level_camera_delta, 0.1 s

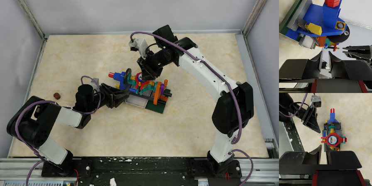R -11 749 491, -70 71 10, 33 19 92, 14. L -94 844 468, 74 27 62, 10 -95 30, 22. Camera 953, -3 87 49, 100 4 0

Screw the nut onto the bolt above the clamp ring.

R499503500499500500499 L500500500500500500499
